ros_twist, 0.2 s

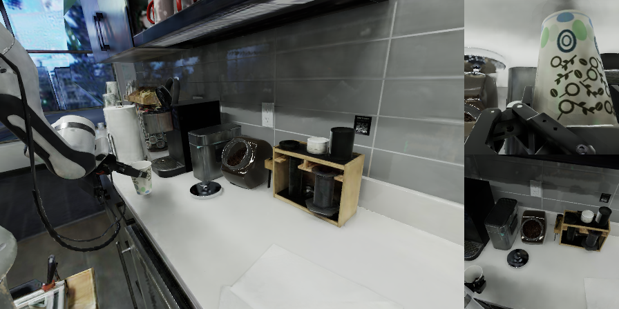R 362 402 108, 79 23 -57, -28 96 0, 81. Camera 228 -463 445, 51 79 -34, 83 -56 -6

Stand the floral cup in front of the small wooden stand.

twist: {linear: {x: -0.001, y: -0.003, z: 0.000}, angular: {x: 0.00, y: 0.00, z: 0.00}}
gripper: {position: 0.082}
